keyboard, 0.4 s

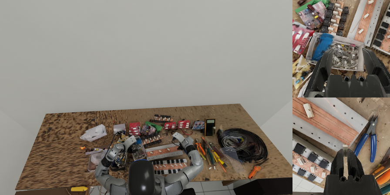R 254 1066 429, -12 99 11, 75 2 66, 8. L -97 979 410, 64 67 37, 52 -2 -85, 54. Camera 1134, -1 74 68, 100 2 0

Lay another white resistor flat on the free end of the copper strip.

R> a18 f5 w7 q8 x8
